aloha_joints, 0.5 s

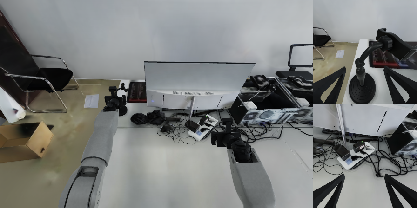R joints 6 -9 -1 111 0 -51 1, 584 -285 173, 81 -8 -58, 0 -99 15, 89. L joints 33 10 -3 -49 10 10 1, 890 333 157, 95 6 -30, 6 -100 0, 87. Torso joints -240. Base. Camera 159 60 802, 72 0 -70, 1 -100 1
[0.580, 0.176, -0.056, -0.850, 0.173, 0.167, 0.013, 0.97, 0.109, -0.151, -0.022, 1.940, 0.006, -0.889, 0.012, 0.99, -0.240, 0.000, 0.000, 0.000]

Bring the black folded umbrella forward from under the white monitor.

[0.420, 0.222, -0.065, -1.132, 0.178, 0.332, 0.047, 1.00, 0.109, -0.151, -0.022, 1.940, 0.006, -0.889, 0.012, 0.99, -0.240, 0.000, 0.000, 0.000]
